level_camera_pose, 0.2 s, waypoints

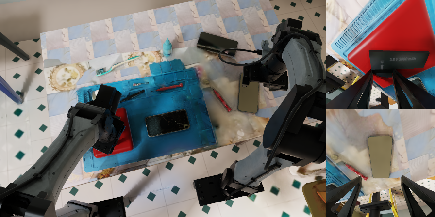R 309 714 309, -1 100 -1, 99 0 -17, 86. L -163 747 137, -1 100 -1, 41 1 91, 44. Camera 798, 0 95 31, 100 0 0
R577679327499600499599500483086 L459687284499600499541501591044

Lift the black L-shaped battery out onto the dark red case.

R577679327500600499599500483086 L459687284499600499541501591036
